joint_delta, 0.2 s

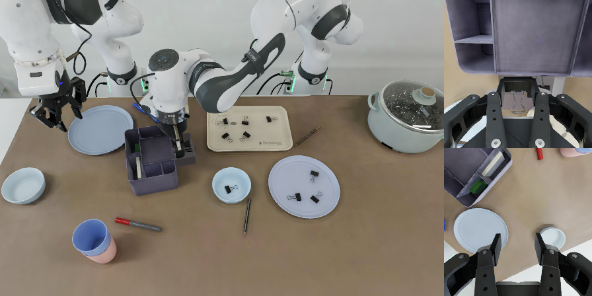R joints 14 -6 -11 -107 -4 101 -52, 529 -385 292, 1 -6 -100, 84 -53 4, 48. L joints -30 39 -32 -75 21 109 17, 484 -136 100, 1 0 -100, -97 -23 -1, 41. Camera 1041 -33 886, -58 3 -81, 3 100 2

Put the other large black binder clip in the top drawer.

R500500500500500500500501 L501507497513496489514460
